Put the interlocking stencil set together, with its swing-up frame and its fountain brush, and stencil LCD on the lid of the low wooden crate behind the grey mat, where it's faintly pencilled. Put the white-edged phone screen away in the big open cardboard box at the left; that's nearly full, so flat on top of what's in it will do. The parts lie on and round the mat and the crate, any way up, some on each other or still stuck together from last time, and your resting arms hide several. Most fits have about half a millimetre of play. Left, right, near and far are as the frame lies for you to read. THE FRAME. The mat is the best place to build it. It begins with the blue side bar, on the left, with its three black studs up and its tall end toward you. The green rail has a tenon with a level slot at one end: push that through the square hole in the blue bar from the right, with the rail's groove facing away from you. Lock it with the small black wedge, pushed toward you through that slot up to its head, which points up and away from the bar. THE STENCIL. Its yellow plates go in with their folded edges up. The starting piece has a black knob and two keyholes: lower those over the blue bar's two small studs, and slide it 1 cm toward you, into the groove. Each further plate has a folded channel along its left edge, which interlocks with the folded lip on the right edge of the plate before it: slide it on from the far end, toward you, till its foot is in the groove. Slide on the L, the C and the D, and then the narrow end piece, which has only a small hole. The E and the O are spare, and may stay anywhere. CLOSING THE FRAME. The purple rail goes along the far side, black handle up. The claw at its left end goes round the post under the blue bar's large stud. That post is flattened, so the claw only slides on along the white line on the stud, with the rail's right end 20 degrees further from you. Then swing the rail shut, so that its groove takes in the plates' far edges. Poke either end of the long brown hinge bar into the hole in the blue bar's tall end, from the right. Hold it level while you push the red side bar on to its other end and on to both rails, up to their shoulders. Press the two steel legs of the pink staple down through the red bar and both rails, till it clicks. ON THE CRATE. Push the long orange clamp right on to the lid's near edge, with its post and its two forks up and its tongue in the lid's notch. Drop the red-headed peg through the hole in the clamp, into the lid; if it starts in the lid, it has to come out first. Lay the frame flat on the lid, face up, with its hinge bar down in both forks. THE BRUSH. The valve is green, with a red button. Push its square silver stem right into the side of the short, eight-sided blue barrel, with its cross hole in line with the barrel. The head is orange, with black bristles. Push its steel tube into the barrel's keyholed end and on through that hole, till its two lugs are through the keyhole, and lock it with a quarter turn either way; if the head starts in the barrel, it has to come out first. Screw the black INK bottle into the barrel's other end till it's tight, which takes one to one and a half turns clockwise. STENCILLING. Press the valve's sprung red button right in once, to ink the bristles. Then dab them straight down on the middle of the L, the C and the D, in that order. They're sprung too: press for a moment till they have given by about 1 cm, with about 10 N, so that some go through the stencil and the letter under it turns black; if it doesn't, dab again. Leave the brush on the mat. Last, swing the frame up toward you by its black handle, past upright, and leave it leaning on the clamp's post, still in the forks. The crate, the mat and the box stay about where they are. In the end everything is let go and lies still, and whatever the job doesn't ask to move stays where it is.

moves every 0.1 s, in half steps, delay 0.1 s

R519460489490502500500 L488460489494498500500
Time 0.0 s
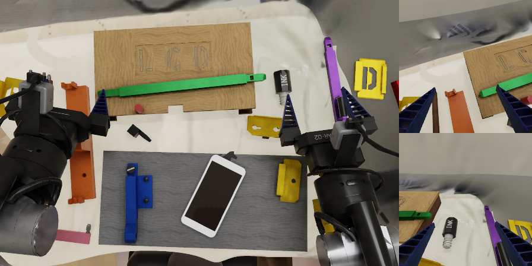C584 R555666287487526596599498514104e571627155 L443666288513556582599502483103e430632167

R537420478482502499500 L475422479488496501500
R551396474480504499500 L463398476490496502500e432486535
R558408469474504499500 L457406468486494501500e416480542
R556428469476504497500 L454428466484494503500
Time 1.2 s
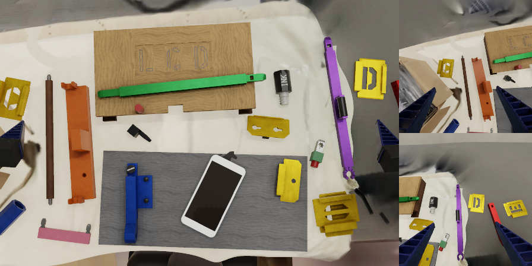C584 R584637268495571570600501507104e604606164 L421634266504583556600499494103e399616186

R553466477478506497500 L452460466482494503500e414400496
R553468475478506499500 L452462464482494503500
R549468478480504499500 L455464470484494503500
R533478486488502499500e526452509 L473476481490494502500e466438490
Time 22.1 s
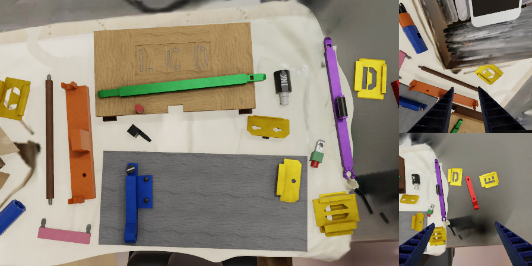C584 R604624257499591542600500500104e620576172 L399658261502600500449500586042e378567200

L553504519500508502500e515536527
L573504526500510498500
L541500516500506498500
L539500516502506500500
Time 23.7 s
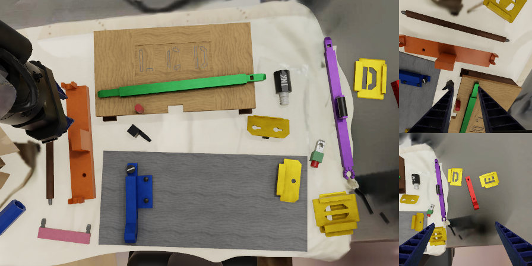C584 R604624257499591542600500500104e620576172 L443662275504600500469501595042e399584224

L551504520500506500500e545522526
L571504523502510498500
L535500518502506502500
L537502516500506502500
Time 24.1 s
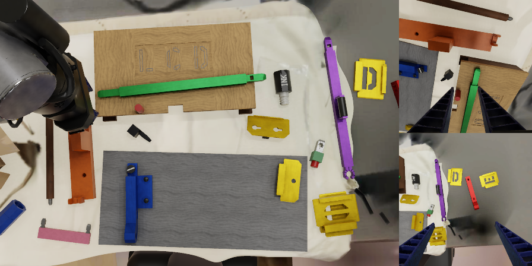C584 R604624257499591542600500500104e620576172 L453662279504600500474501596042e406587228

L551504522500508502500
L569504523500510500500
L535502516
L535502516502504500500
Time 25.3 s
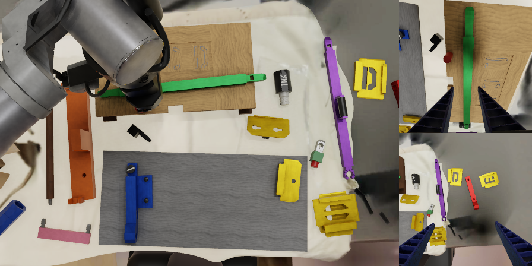C584 R604624257499591542600500500104e620576172 L480665288505600500487501599042e432587238

L516500509
L516500507502502502500
L512500507
L512500507
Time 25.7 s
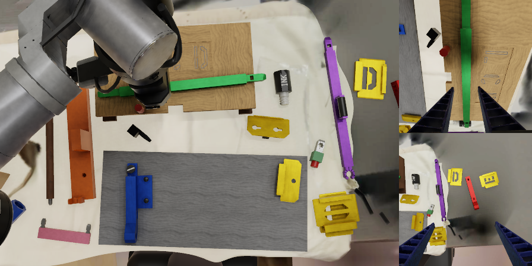C584 R604624257499591542600500500104e620576172 L484665289505600500488501599042e436587239

L512500509500502500500
L508498506
L502498504
hold
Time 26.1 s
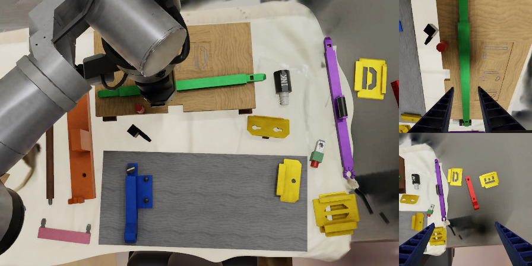C584 R604624257499591542600500500104e620576172 L486666289505600500489501599042e439587239

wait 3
L502518500
L504534498502502502500
L500536494
L498530496
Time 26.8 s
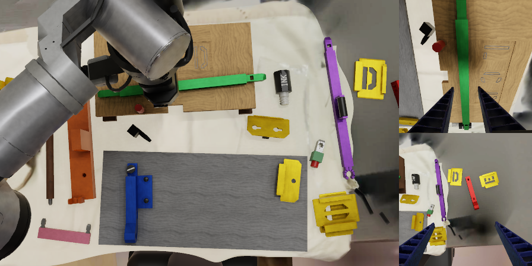C584 R604624257499591542600500500104e620576172 L487670289504600501490500600042e441588238

L498528498
L498524498
L498520498
L496518500
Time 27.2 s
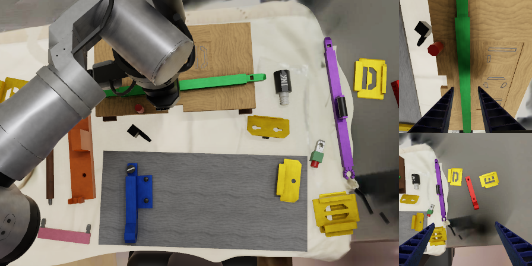C584 R604624257499591542600500500104e620576172 L487674290504600501490500600042e443590238

L496518498
L496512498
L498512498
L498514500
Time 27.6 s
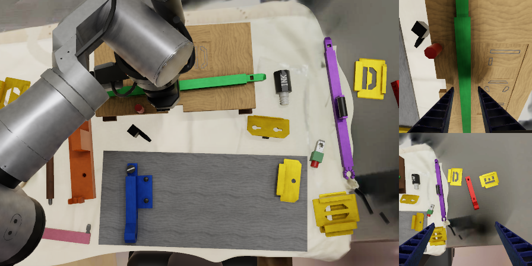C584 R604624257499591542600500500104e620576172 L487676289504600501490500599042e444591237

L498510498500500500460
L496506498500498500460
L496504500500498502473
L496502500500500502483
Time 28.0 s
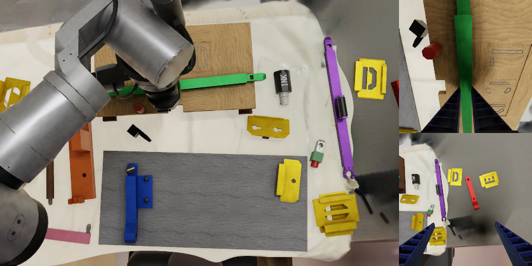C584 R604624257499591542600500500104e620576172 L487677289504600501490500599019e444591237

L496502500500500500482
L496502500500500500483
L496502500
L496502500
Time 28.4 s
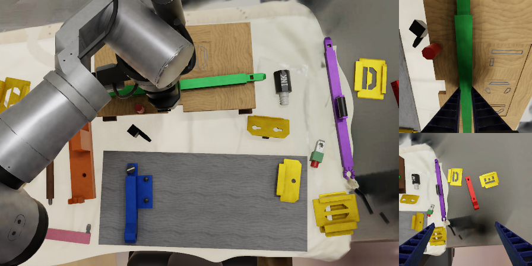C584 R604624257499591542600500500104e620576172 L487677289504600501490500599019e444591237

L496502500
L496502500
L496502498
hold
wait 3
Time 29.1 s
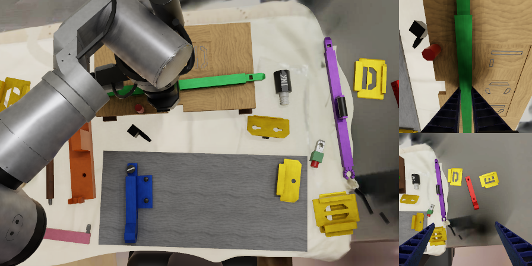C584 R604624257499591542600500500104e620577172 L487677289505600501490499599019e443591237

R500500500501540518460 L500472500
R500500500500582536460 L500442500
R500500502501554524460 L506450504
R500498502501540518467 L514446497500504492490
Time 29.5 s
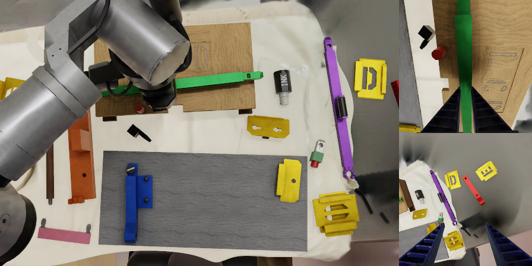C584 R604624257500591542592516465058e619578172 L486671289504600501489500599019e440589238

R500498500501556526479e500494490 L515434485497506488490
R502498502501562530493e501492488 L517422487497506484490
R504500500499536516500 L514452493498504490490
R500500500501536518500 L512452491499506488490
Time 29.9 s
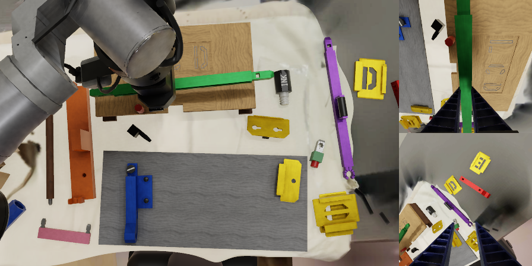C584 R604623257500591542572529437038e619578171 L487661287511599498492503600019e434586239

R498500500501556526500 L517436481497508482490
R500502500501562528500 L517424481497508480490
R500500502500576536500 L521432471495510474490
R500498500500590542500e497510484 L524438465494512468490
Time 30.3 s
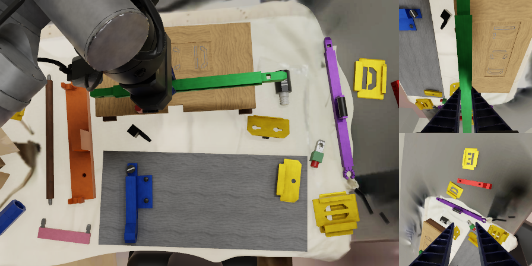C584 R604624257500591542531540414038e618581169 L490649282523597494497507600019e428584238

R470502499504552540500e493518476 L522454461494512466490
R440508493508510534500 L524464461496512464490
R430512491508500536500 L524480461496510464490
R430508495508500536500 L524488461496510464490
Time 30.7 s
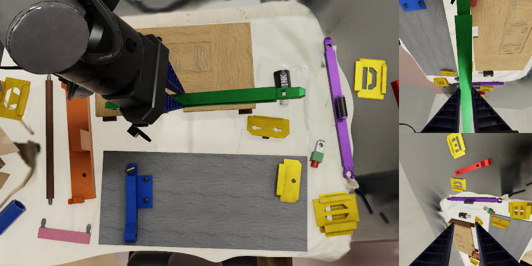C584 R596625256488588545491545411038e616587165 L494641274545588486508511599019e419588234

R430508495508500536500 L524492461496510464490
R430508493506500536500 L522492463496510464490
R430510493504500536500 L522492461498508464490
R430510493504498536500 L524494461498508464490
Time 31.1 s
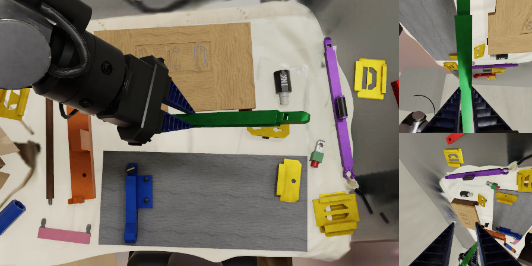C584 R581626255465579550479545413038e611597161 L498640266565573480518511598019e414597228

R430510493504498536500 L524496459498508464490e500552462
R430510493502498538500 L524498463496506462490e506554460
R430510491500498538500 L522494461498506462490
R432510493500498536500 L522492463498506464490
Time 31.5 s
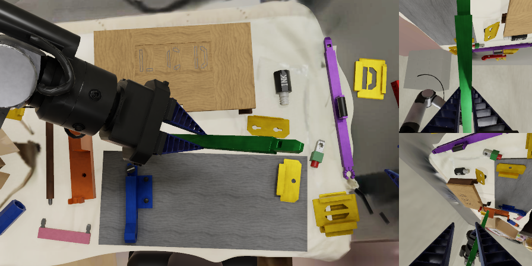C584 R565628253442564550468539414038e602607158 L503641257582551474527506596019e414608219

R430510493500496538500 L522486463498506462490
R430510493500496538500 L522484463498504462490
R432510495498494536500 L511490479499502478490
R430510493498494536500 L504492494498502494490
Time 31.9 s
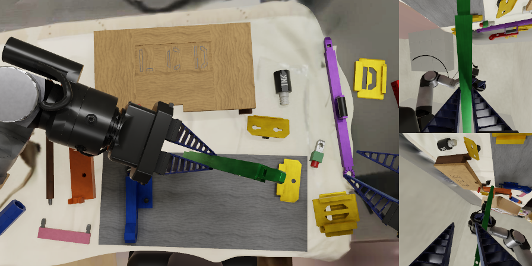C584 R552630251427548548462530413038e594615156 L506640251590532471531500595019e415614213

R430508493498494538500 L502490502
R430508493496492538500 L504490502
R430510493496490536500 L504490500
R430510493496490536500 L504490500
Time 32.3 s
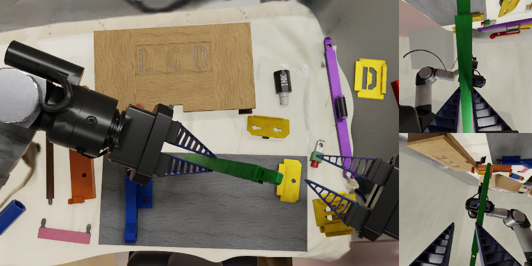C584 R538632250414528543461519410038e585621157 L506640250590531471531501595019e416615213

R436508493494490534500 L502492500
R446506495497492528500 L502494500
R458506496497492522500
R476504497497496512500e500502506
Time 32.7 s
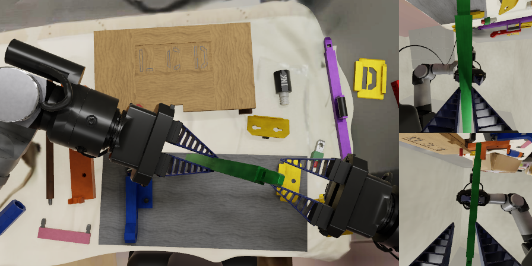C584 R526633248408509537464508407038e577626160 L507639250590531470531500595019e416615213

R480502499500496510500e504500504
R478504497498496510500
R476502497497496512500
R482500497500496510500
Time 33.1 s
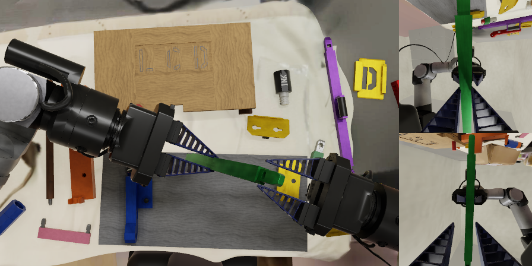C584 R521634248406501534466503406038e576627162 L507638250590531470531500595019e416615213

R484502499500496508500
R484500499500498508500e506498506
R484500499500498508500e510498504
R486506497498496506500
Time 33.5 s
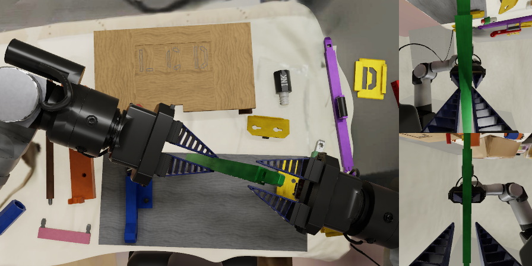C584 R518634247405496532468502405038e575627163 L507638250590531470531500595019e416615213

R492502500
hold
hold
hold
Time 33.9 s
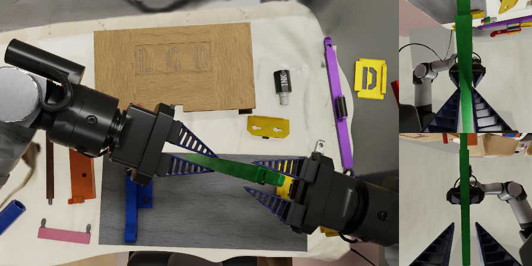C584 R517634247405495531469500405038e575627164 L507638250590531470531500595019e416615213

R482494505
R468492508
R472492509
R478494507
R480496507e510496500
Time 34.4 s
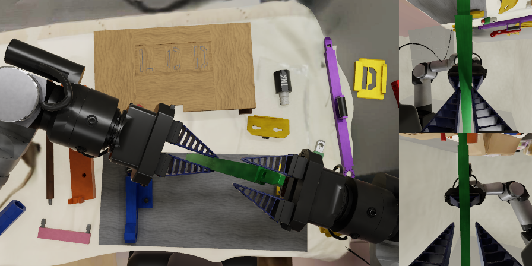C584 R511633249405495531469500405038e574628164 L507638250590531470531500595019e416615213

R480498505e514496501
R484500503
R486498505
R488498505
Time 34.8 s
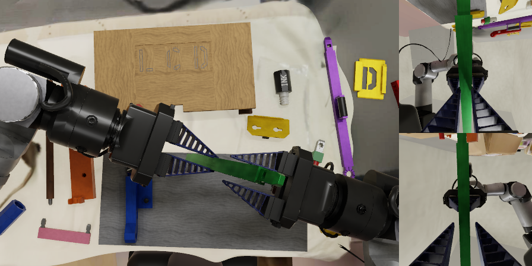C584 R508633250405494531469500405038e575628165 L507638250590531470531500595019e416615213

R488498503
R488498503
R492498504500502500463e510496498
R498498502500502500463e512496499
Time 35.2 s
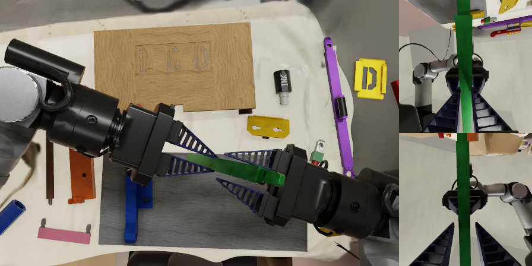C584 R506632251405494532468500405023e575628165 L507638250590531470531500595019e416615213

R500500498500500498478
R500502500500500498482
R500502500500500498482
R500502500500500500482
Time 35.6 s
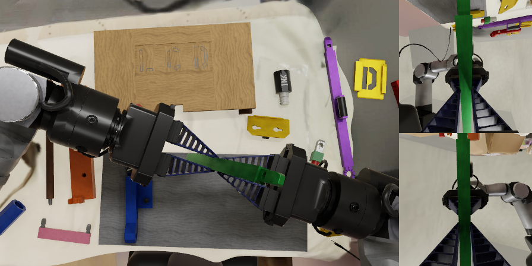C584 R506632251405494532468500405019e576627165 L507638250590531470531500595019e416615213

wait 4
L500502500500500500514
L500500500500500500514
L500500500502500500511
R500496500
R500496500
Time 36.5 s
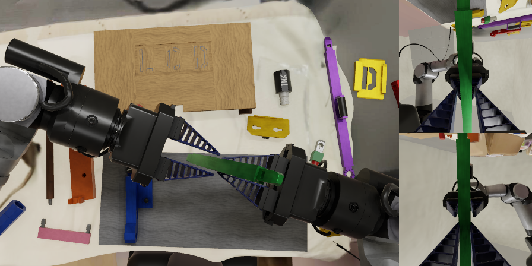C584 R506633251405495532468500405019e575628166 L507638250590531470532500595031e415614213

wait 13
R500500500535502488490 L472492509
R500500500571504475490 L445482517
R502500502559504481490 L449484520
R502502502563504479490 L462504506512506509507
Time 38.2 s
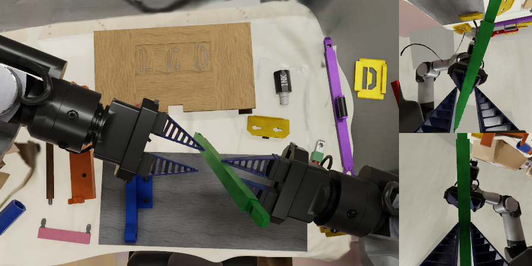C584 R506632250405495531469533411019e574628167 L500637252590531471531499595031e413613213

R502504502588506470490e502500508 L460522496523514515507
R502500504596506469490e504500508 L464528490527518517505
R500500500596506467490 L473534487527520517500
R500498500598506467490 L475536485527522517500
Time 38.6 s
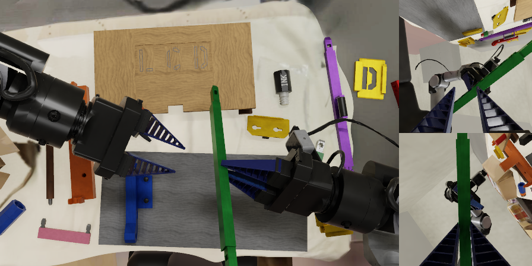C584 R506633250405495531480585452019e574628168 L492642252584545469540488591038e409610215

R502500502596506469490 L477534485527520517500
R502502502596506469490e504498496 L477532485525522517500
R500500500596506469490e508496492 L477534485525524517500
R500502498594506468490 L475534485525524517500
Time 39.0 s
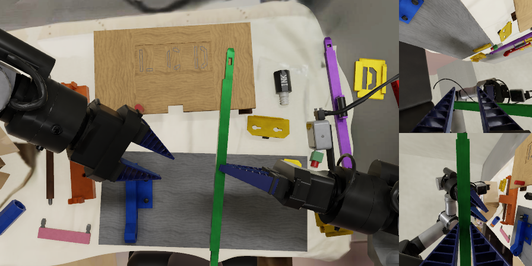C584 R506633250405494531506594534019e572629167 L486651248570564467558476578038e407607216

R500502500594506468490 L475534485523526517500
R502500500596506467490 L475534485521528519500e491478514
R502500500596506467490e497500484 L477534485521526519500e491478514
R503516480556500467490e517490471 L475536487521528517500
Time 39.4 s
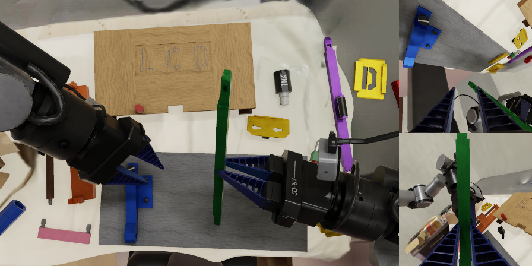C584 R506633250405495531524551582019e570629165 L481658246556576467573474563038e406604217

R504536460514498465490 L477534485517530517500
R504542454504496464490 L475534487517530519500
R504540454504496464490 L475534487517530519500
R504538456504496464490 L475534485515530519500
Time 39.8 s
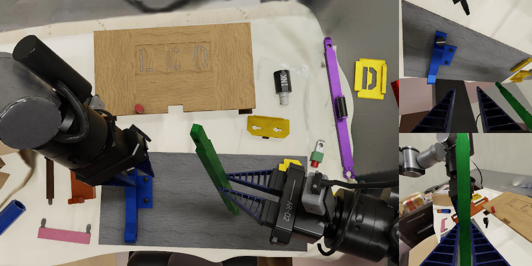C584 R507640243406515529533529590019e575626158 L475666243539587469587477543038e406602219

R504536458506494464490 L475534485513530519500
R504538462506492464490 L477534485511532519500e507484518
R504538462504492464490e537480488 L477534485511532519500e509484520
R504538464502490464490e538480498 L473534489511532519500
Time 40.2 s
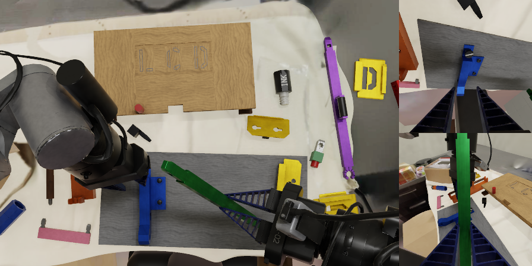C584 R508648235412539526535517592019e579623153 L470673240519594471597486520038e408601221

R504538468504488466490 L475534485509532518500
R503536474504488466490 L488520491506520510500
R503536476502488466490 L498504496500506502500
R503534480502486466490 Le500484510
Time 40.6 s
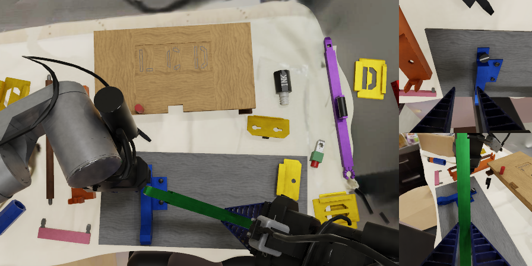C584 R510657229423561520531507595019e584621155 L466679238506596474600495503038e410600223

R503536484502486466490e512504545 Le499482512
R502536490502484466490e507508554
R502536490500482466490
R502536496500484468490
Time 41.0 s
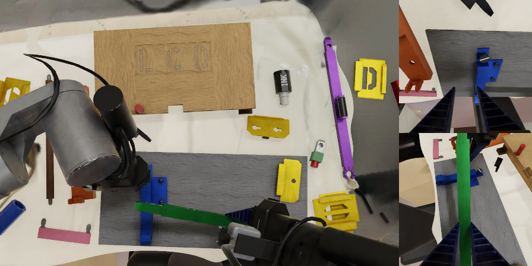C584 R511666225442580512520499598019e585623166 L466678238506596474600495503038e409598224

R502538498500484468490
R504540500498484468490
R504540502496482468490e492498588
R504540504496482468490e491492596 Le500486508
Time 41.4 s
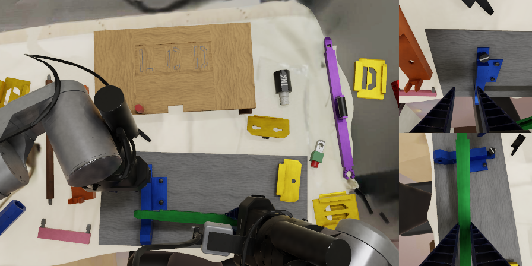C584 R512673225459591506509498600019e582625178 L466679238506596474600495503038e410598224

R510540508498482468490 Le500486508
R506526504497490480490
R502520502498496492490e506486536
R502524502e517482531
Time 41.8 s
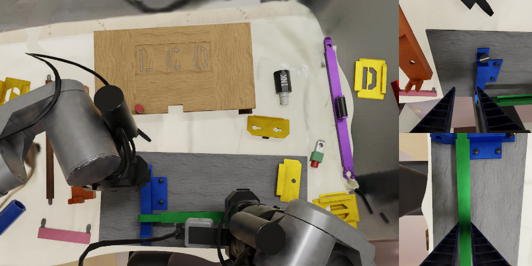C584 R513679226474597500499500600019e579624191 L466678238506596474600495503038e409597225

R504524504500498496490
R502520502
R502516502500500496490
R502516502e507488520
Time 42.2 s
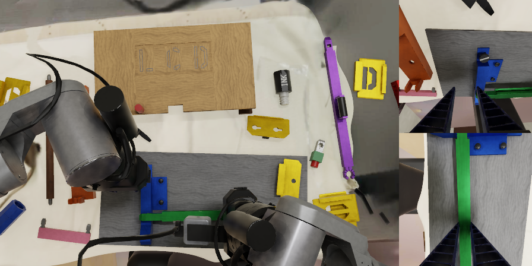C584 R513683226477597500498500600019e581622195 L466679238506596474600495503038e409597225

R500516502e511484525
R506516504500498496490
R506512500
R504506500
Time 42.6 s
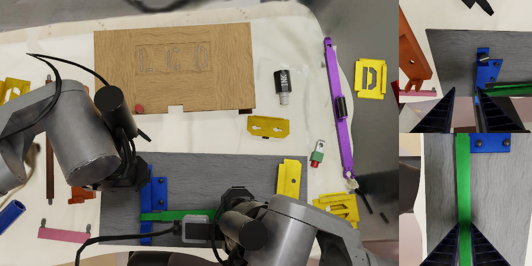C584 R513685226478597499497500600019e582620198 L466679238506596474600495503038e409597225

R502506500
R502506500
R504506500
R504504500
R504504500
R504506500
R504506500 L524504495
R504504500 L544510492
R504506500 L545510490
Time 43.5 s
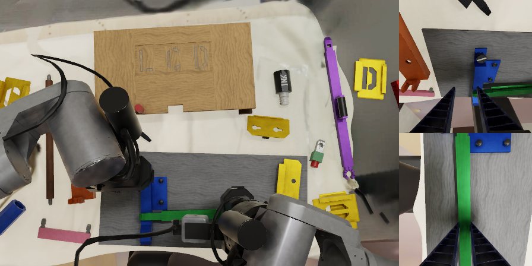C584 R513685226478598499497500600019e582620198 L470679237506596474600495503038e411598226

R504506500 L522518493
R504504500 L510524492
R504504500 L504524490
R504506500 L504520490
